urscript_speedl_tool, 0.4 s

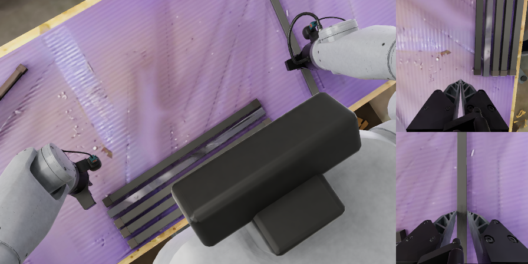R 269 1113 416, -9 97 24, 94 0 35, 20. L -264 1063 98, 7 100 5, 56 0 -83, 0. Camera 1147, 0 98 20, 100 0 0

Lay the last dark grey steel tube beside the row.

speedl(in_tool([0.007, -0.007, -0.041, 0.00, 0.00, 0.00]), a=5) # right
rq_move(255) # right
speedl(in_tool([0.000, 0.000, 0.000, 0.00, 0.00, 0.00]), a=5) # left
rq_move(255) # left
